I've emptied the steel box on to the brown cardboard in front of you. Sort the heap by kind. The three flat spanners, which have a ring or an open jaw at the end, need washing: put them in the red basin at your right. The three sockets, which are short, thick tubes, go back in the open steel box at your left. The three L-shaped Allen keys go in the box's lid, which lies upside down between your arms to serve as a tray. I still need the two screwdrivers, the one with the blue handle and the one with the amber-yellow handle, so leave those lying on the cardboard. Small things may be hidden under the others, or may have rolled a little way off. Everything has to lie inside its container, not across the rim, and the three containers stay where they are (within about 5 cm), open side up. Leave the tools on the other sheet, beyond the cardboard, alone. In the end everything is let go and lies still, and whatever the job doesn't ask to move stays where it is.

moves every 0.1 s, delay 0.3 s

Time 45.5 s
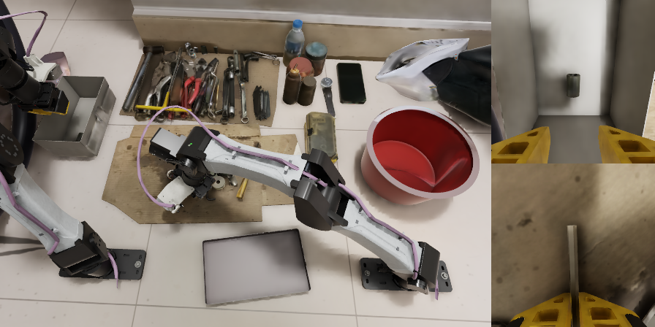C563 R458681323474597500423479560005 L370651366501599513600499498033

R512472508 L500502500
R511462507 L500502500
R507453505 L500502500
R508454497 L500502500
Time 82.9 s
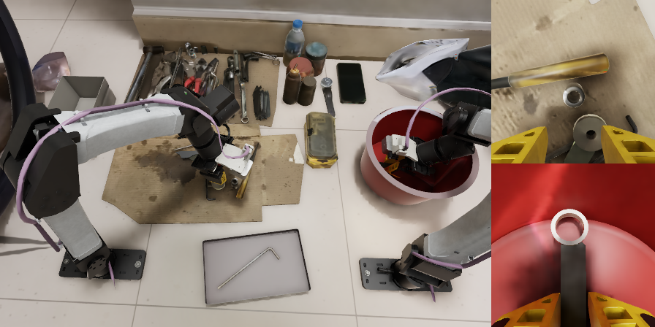C563 R593679339448584513514494599019 L484667327530594484457498410037

hold
hold
R501499502
R501499502
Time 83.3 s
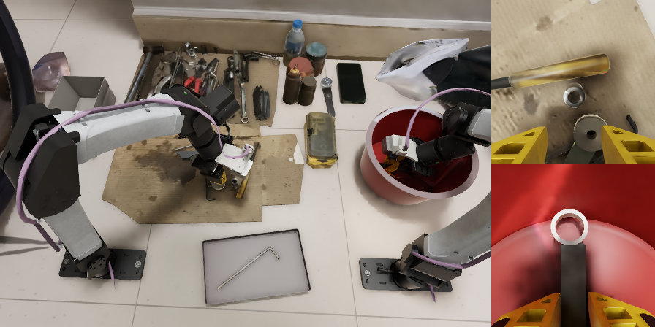C563 R592679338447584512514495599019 L484667327530594484457498410037

R501499502
R501499502
hold
hold
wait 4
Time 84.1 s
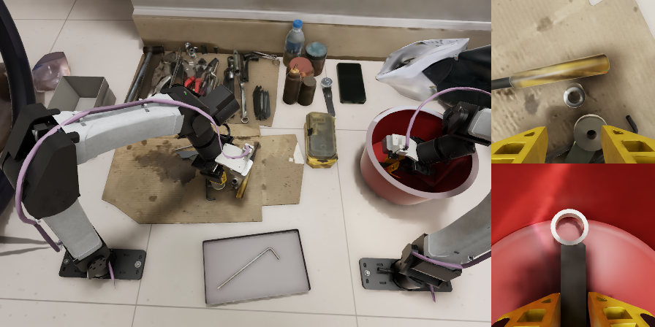C563 R593679338448584512514494599019 L484667327530594484456499410037

R501500500500500500514 L503509499500497500500
R501500500500501500514 L506519496500495500500
R501500500500500500513 L508525496500495500500
L510525499500495500500
R499488499 L511522504501496499500
R499475499 L510524505501496500500
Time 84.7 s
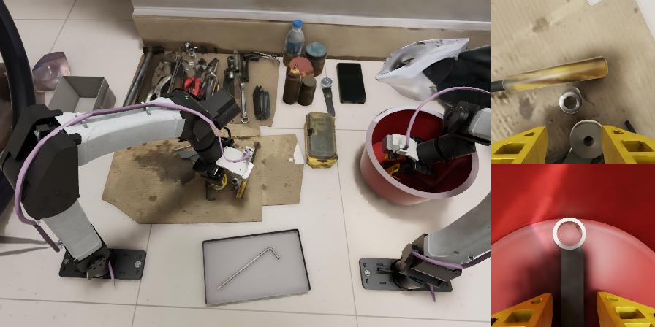C563 R593679339448584512514494599031 L484670325530594484458498409037

R500462499 L506524503500497501500
R500452498 L504522502499498502500
R499451496 L503518503
R497452493 L502515503
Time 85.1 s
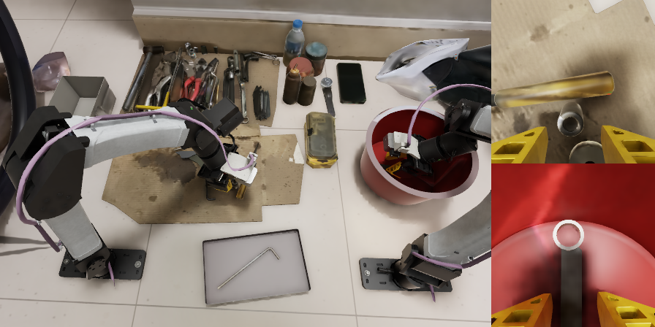C563 R593674340448584512514494599032 L487674324533593486460500408037

R496455491 L500514502
R496459490 L499513502499499503500
R496466490 L499513502499499503500
R496472490 L498511501499499503500
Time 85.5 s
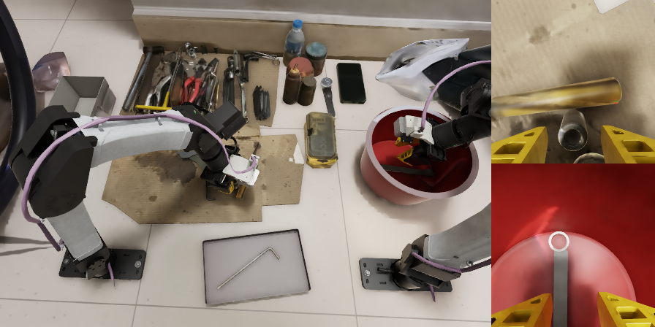C563 R594659341448584514514492599032 L488675325533593486460501408037

R496476491 L499506502
R497478493 L500502502
R498480494
R498482495
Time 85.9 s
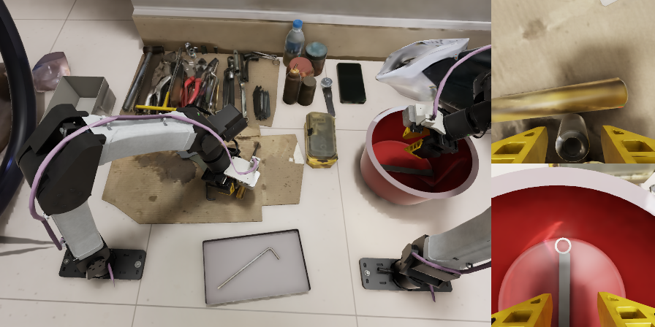C563 R593651340448584512514494599032 L488678325531594485461498408037

R498484495
R499484496
R499485496
R499485497
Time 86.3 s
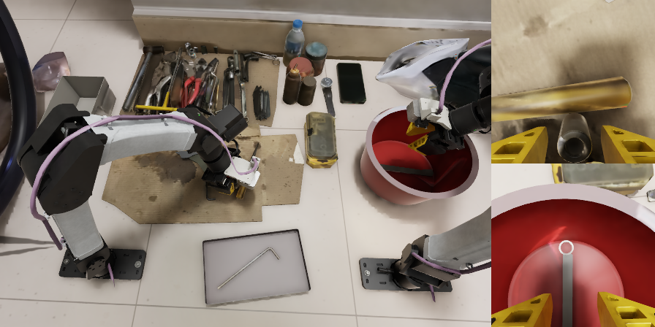C563 R593647340447584511514495599032 L488679325531594486461499408037

R498488497
R499491497
R499494497
R499494497
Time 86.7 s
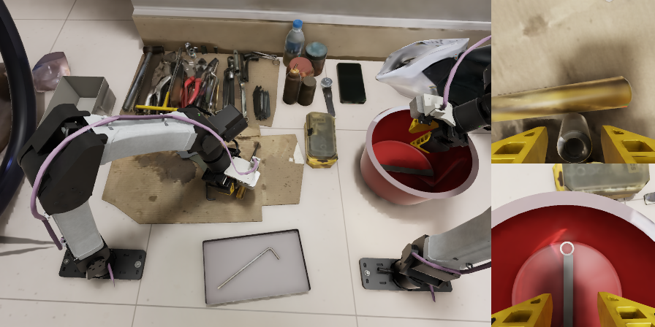C563 R593644340447584511514495599032 L488679325531594486461499408037

R499494497
R499494498
R500495498
R500497499
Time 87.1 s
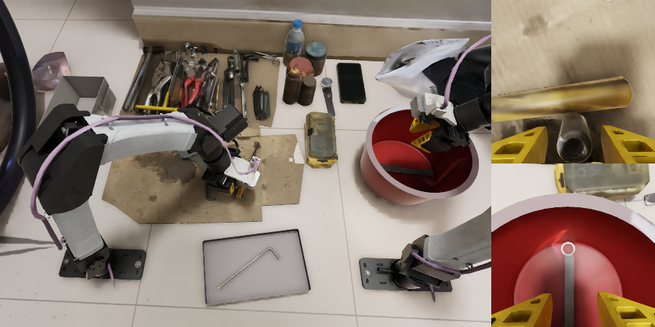C563 R593643339447584511514496599032 L488679325531594486461499408037

hold
hold
hold
L500499500500500499463
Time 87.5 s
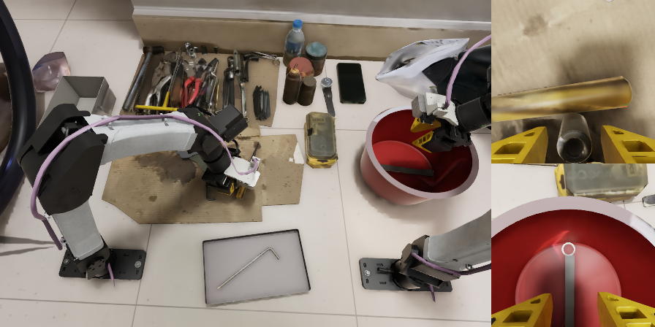C563 R593642339447584512514494599032 L488679325531594486461499408037

L500499500500500499463
L500494500500500500482
L500488500501500500482
L500478500500500499482
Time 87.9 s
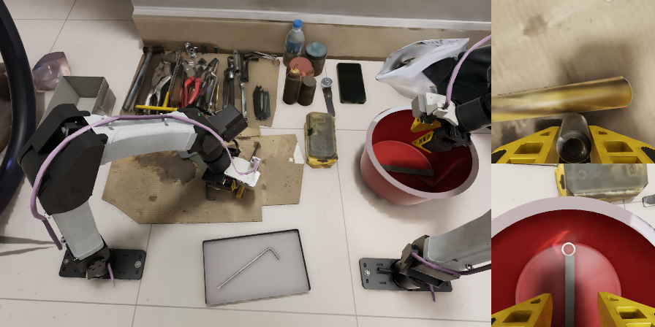C563 R593642339447584512514494599032 L488679325531594486461498408019

L500470500
L492460503
L485453505
L474451507
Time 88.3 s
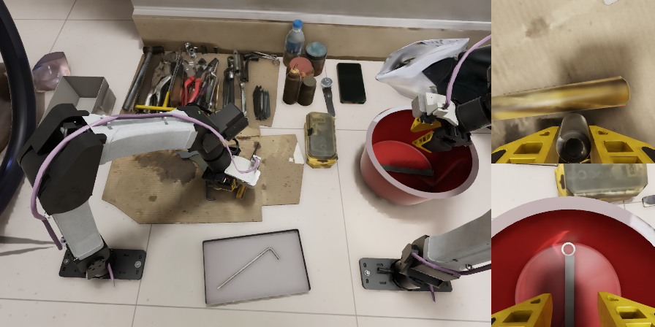C563 R593642339447584512513494599032 L488677325530594485461498408019

L465454511
L472468506
L483480499
L494488493499503499490
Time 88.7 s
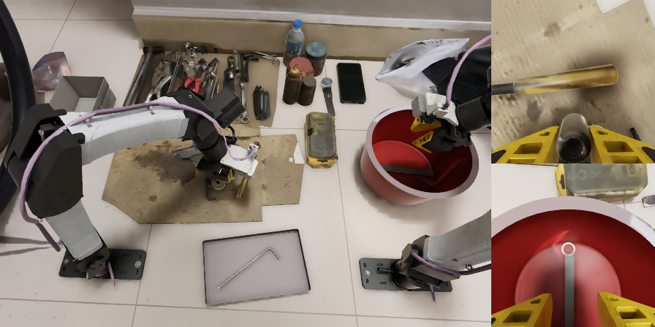C563 R593642339447584512513494599032 L483665329531594487463499407019

L498489493500503498490
L499489495500502497490
L500489497501502497490
L501492498
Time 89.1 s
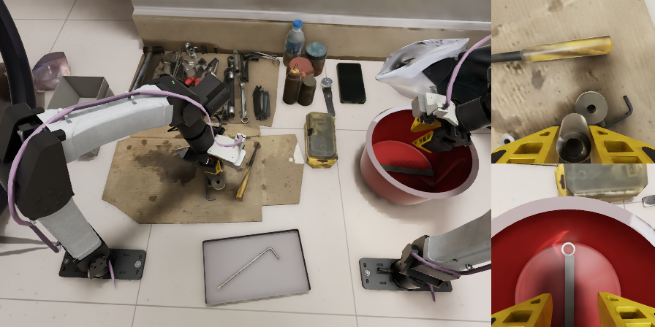C563 R593642339447584512513494599032 L479663330529595486463497407019

L501496499
hold
hold
hold
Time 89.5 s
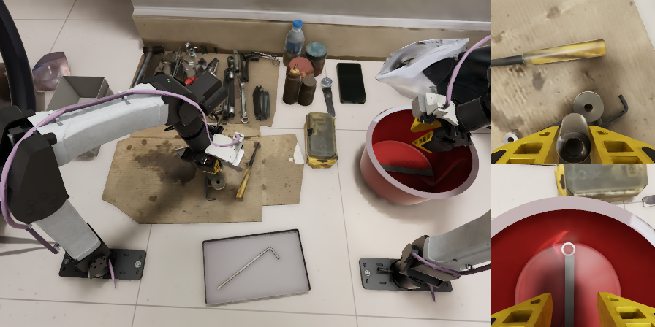C563 R593642339447584512513494599032 L479660329531594486461499408019

R486501502 L488497505500497500490
R473502504500499499500 L475493510500494500490
R461504506500498499500 L463490514500492500490
R456506505499498499500 L454491515500491501490
R458508506 L452496511498491502490
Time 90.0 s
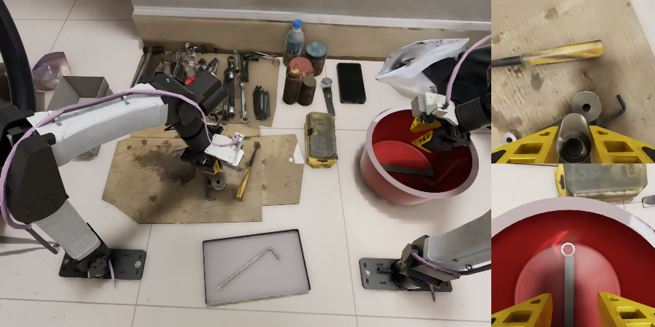C563 R590642339448584512512493599032 L478659330532594486462500408019

R472507506498502499500 L465502504497495503490
R472507507498503498500 L466503503496495503490
R469507508498502498500 L464502504496495502490
R460508508 L456500508497493502490
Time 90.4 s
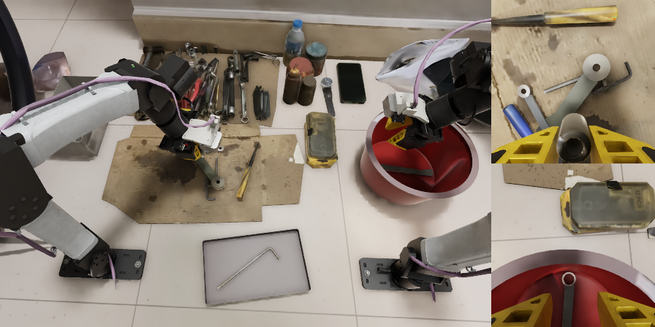C563 R576642341448585509506493600032 L464653337535594493473502404019

R471508506 L465500505498494502490
R472509508499503498500 L466501503497495502490
R470510509498502497500 L465501504497495502490
R460511509498500497500 L457500507497494501490
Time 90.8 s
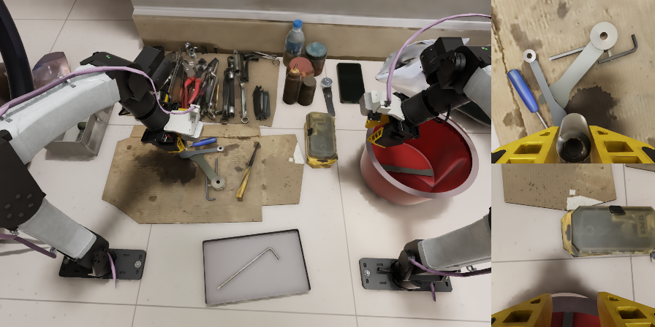C563 R564642342448585507503494600032 L454652342535594496481503402019

R469511509498501498500 L465500506498495501490
R470510513499502498500 L467498507498495501490
R468508515500502497500 L467496508499495501490
R459508516 L461495512499494500490
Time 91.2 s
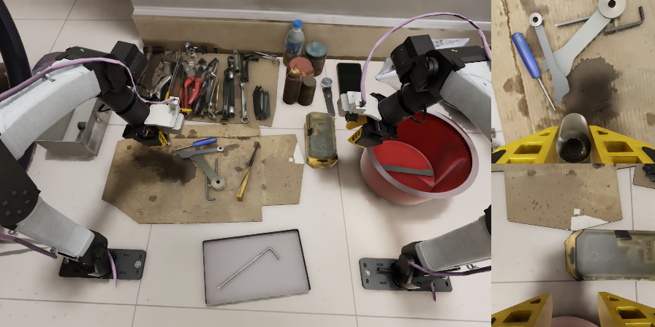C563 R554644342449586503501497600032 L442651345535594497488501401019

R467508513 L468499509498495501490
R469509514500502498500 L469502508497496501490
R467509515500502498500 L468505508496495500490
R458509516500500498500 L460506511495493500490
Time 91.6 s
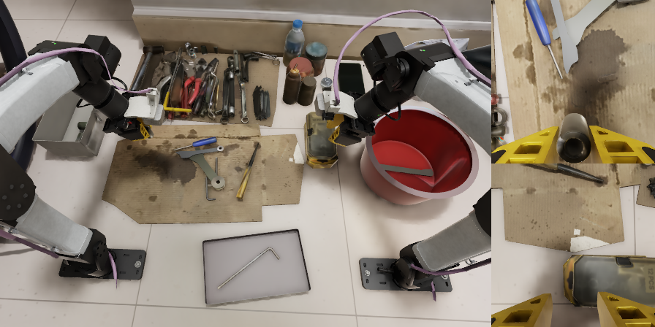C563 R543645343451587502499497600032 L431648349535594502496503400019

R466509512 L466507509496494501490
R467509512501501498500 L469507509496495500490
R466509513501501498500 L468507509495495500490
R457509514501500498500 L461507512495494500490
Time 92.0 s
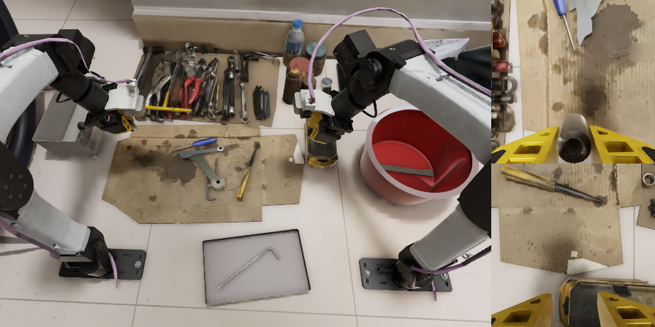C563 R532646346452588500496498600032 L420647353535594505503504400019

R465510512 L467508509495494500490
R466512511500501498500 L468509506495495500490
R465512512500501497500 L467509506495495500490
R457513513 L460509510495493500490
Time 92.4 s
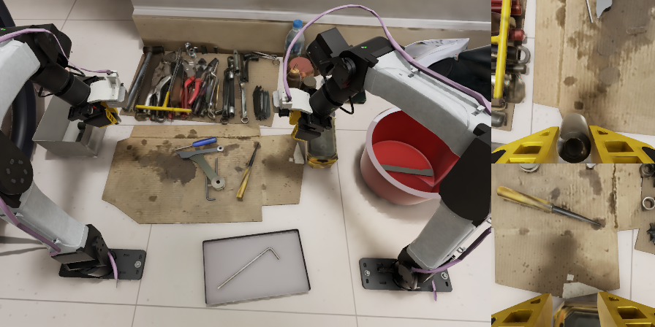C563 R521646348453588499494498600032 L409647358534594507510504401019

R466514508 L467510508495494500490
R469517505498500497500 L468511507495494499490
R467517507499500497500 L467511507494494499490
R459518509499500497500 L459511510494493499490
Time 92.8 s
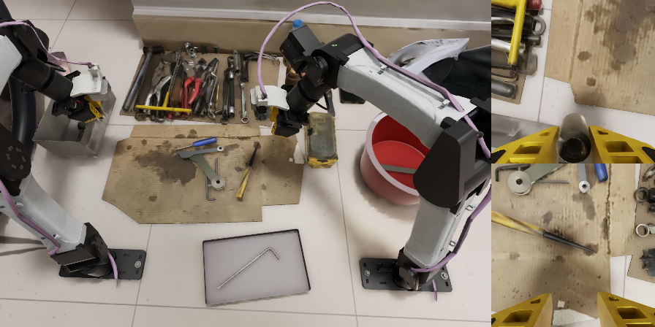C563 R510647350453588499492497600032 L399646362533594510517505402019

R467519505499500497500 L467512506494494499490
R469523503498500496500 L471521504494494499490
R469525504498500495500 L473528503494494499490
R461528507499500496500 L467533507494492499490
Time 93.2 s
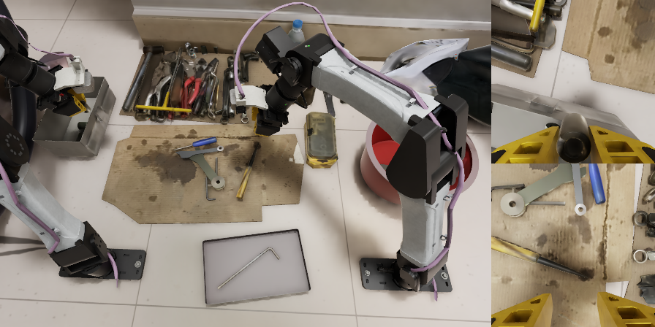C563 R498649352454589498490497599032 L387647367532594513524505403019

R471526502498500496500 L471529507495493499490
R476530498497500495500 L479534505496494500490
R480530499498500496500 L489536502497495500490
R478530503499500497500 L492540501497495500490
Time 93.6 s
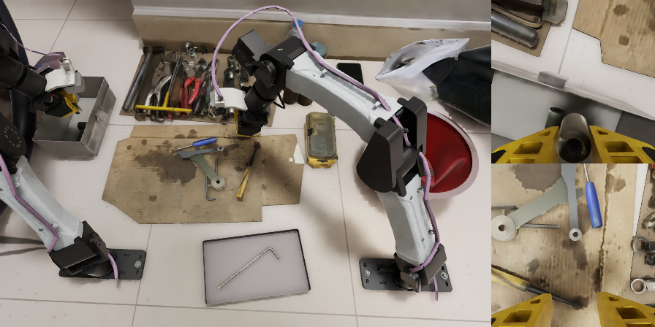C563 R488654354455589497488497599032 L379652369533594512530502405019

R480531501499500496500 L492541499496495499490
R483528500499500496500 L491534500497495500490
R488525499499500497500 L492532499496495500490
R491523499499501497500 L495531497495496499490
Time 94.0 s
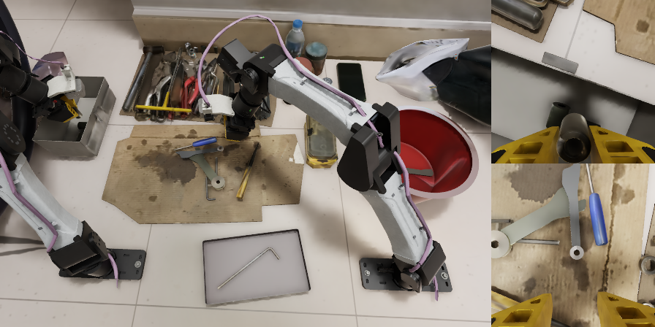C563 R482659354457590495486499599032 L378659370532594514532503405019

R492523500 L496531496495496499490
R492524501 L497530494494497498490
R491525500 L498529494494497498490
R490524501 L497529494494497498490
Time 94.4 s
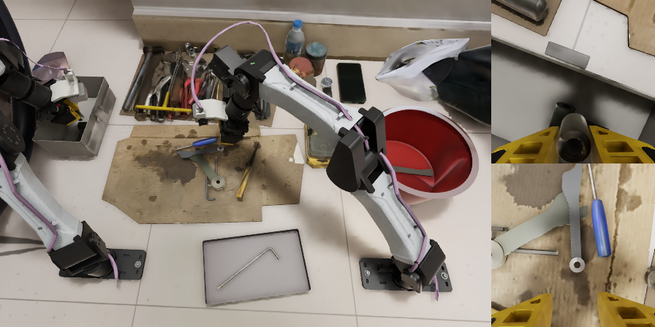C563 R480662354458590494486500599032 L376663371531594516533505406019

R489523501 L498529493494497498490
R491522502 L498526492494497498490
R492520502 L498523492494497498490
R493518502 L498520493494497498490
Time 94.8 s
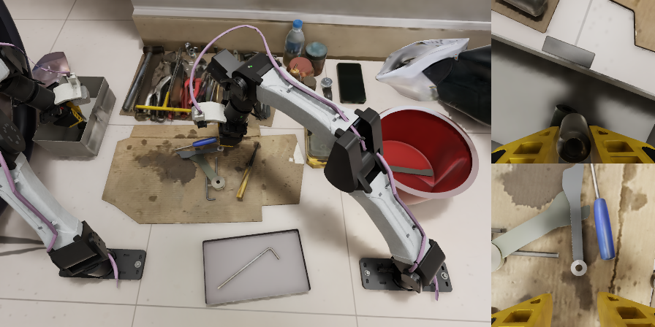C563 R479664353458591494486500599032 L376666372531594516533505406019

R493517502 L498519492494497498490
R493518502 L498519492493497498490
R494518502 L499517492494497498490
R495516501 L499511494496498499490
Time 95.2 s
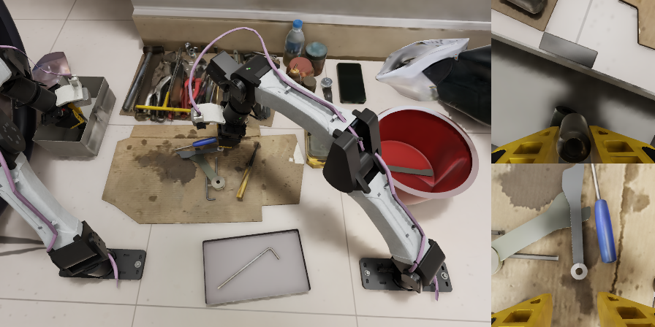C563 R479664353458591494486500599032 L376667372531594516534505406019

R497511501 L500504496
R499505500
hold
hold
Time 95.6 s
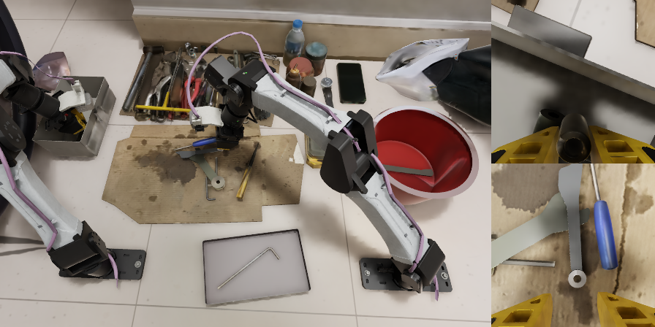C563 R477668354459591494487500599032 L376672369533594512536499407019

hold
hold
hold
hold
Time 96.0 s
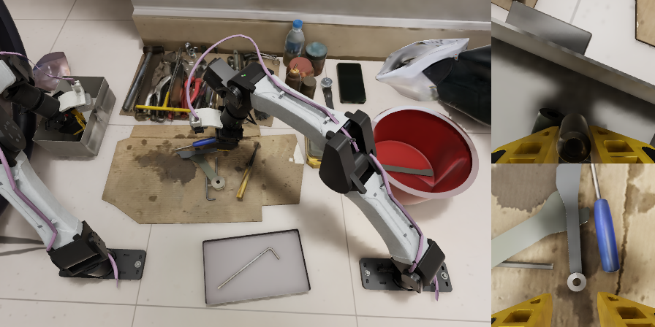C563 R477669354459591495487500599032 L376672369533594512536499407019

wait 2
R500498500
hold
R500498500
R500498500
R500498500
R500498500
R500498500
hold
R495506499500499500494 L503503500
R489515498500499500494 L506507500
R486522498 L506506500
R485531497 L503502502
R487531499 L501498504501500501514
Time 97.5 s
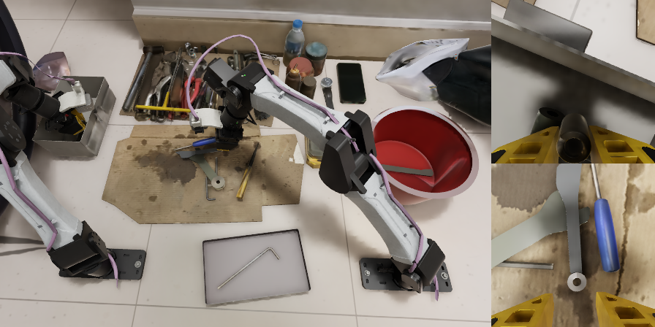C563 R476669354459591495487500599027 L376673369532594512536499407019

R488527502 L502497503501500501514
R490521503 L502497502501500501512
R491517504 L502497502
R493512504 L502486502
